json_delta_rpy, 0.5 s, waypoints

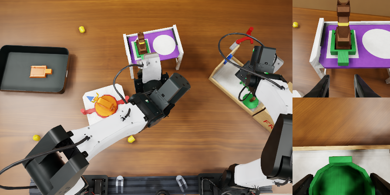R 363 -372 70, 38 -38 -85, -72 -69 -1, 64. L 357 16 173, 86 17 -48, 19 -98 -1, 30. Camera 29 22 903, 30 0 -95, -1 -100 0

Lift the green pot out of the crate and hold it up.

{"right": {"position": {"x": -6.3, "y": 4.6, "z": 31.5}, "rotation": {"roll": 1.1, "pitch": 1.3, "yaw": 0.6}, "grip": 0.55}, "left": {"position": {"x": 0.2, "y": 0.1, "z": -0.2}, "grip": 0.32}}
